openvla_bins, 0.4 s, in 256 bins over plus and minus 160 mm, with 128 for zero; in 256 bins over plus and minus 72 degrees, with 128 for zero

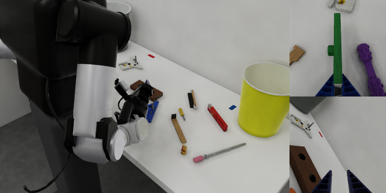R -1 -55 1184, 11 -61 79, 63 -57 -53, 25. L -262 -109 1401, 56 20 80, 69 42 -59, 12. Camera 822, -1 -78 -62

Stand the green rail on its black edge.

128 128 128 128 128 128 61 126 128 130 131 129 128 0
